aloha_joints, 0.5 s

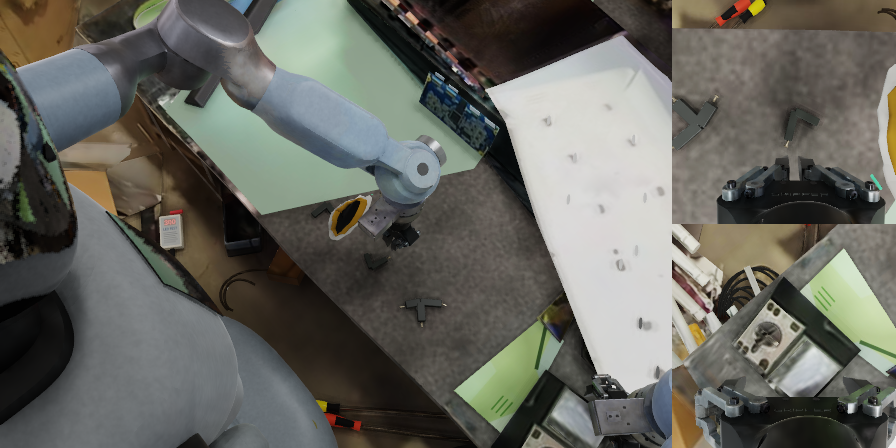R joints -2 29 -49 77 -26 32 -63, 459 -420 141, 0 0 -100, 62 78 0, 103. L joints -5 -75 75 -65 31 -24 57, 471 36 37, 0 0 -100, -7 100 0, 11. Camera 105 -222 1100, 27 31 -91, 76 -65 0
[-0.094, -1.307, 1.308, -1.132, 0.549, -0.421, 0.995, 0.11, -0.039, 0.501, -0.847, 1.347, -0.450, 0.563, -1.107, 0.99]

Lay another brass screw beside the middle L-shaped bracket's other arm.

[-0.031, -1.272, 1.094, -1.016, 0.379, -0.064, 1.144, 0.09, -0.039, 0.501, -0.847, 1.347, -0.450, 0.563, -1.107, 1.00]
